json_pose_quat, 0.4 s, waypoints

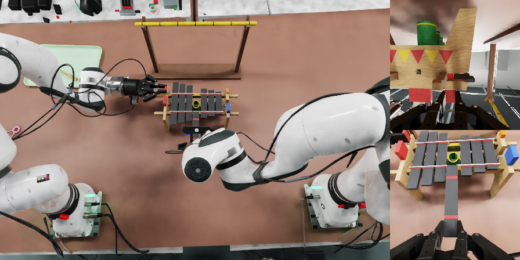R 192 21 140, 48 1 -88, -3 -100 -3, 27. L 447 152 149, -10 -100 0, 100 -10 0, 20. Camera -90 16 1039, 36 1 -93, -3 -100 -2
{"right": {"position": [0.192, 0.021, 0.140], "rotation": [0.009, -0.969, 0.018, -0.247], "gripper": 0.027}, "left": {"position": [0.447, 0.152, 0.149], "rotation": [0.474, 0.525, 0.476, -0.523], "gripper": 0.020}}

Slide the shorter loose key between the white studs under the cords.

{"right": {"position": [0.187, 0.019, 0.139], "rotation": [0.007, -0.969, 0.022, -0.244], "gripper": 0.000}, "left": {"gripper": 0.000}}
